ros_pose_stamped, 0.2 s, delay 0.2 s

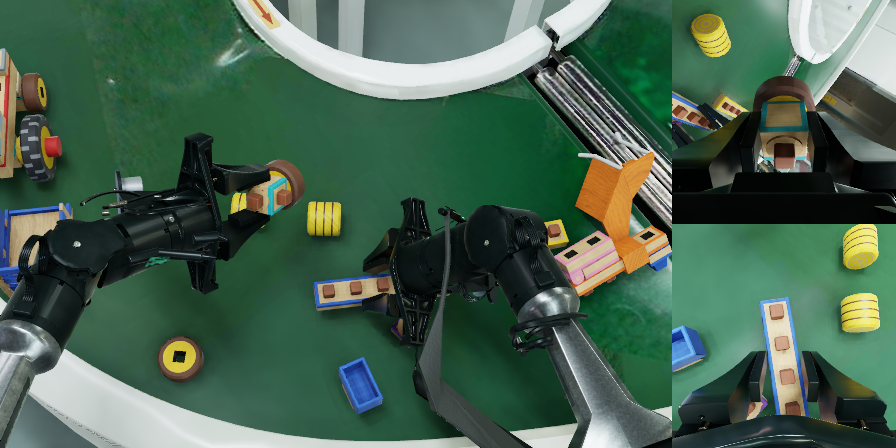R 395 58 49, 1 55 -84, 98 16 11, 34. L 418 182 192, 69 -55 -48, 62 9 78, 31. Camera 10 22 1019, 42 9 -90, 20 -98 0
right_pose: {position: {x: 0.3947, y: 0.0578, z: 0.0494}, orientation: {x: -0.608, y: -0.741, z: -0.223, w: 0.178}}
right_gripper: {position: 0.0335}
left_pose: {position: {x: 0.4184, y: 0.1823, z: 0.1924}, orientation: {x: 0.665, y: 0.546, z: 0.106, w: 0.499}}
left_gripper: {position: 0.0311}

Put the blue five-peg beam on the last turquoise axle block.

right_pose: {position: {x: 0.3956, y: 0.0607, z: 0.0562}, orientation: {x: -0.601, y: -0.743, z: -0.234, w: 0.177}}
right_gripper: {position: 0.0000}
left_pose: {position: {x: 0.4184, y: 0.1824, z: 0.1924}, orientation: {x: 0.665, y: 0.546, z: 0.105, w: 0.499}}
left_gripper: {position: 0.0000}
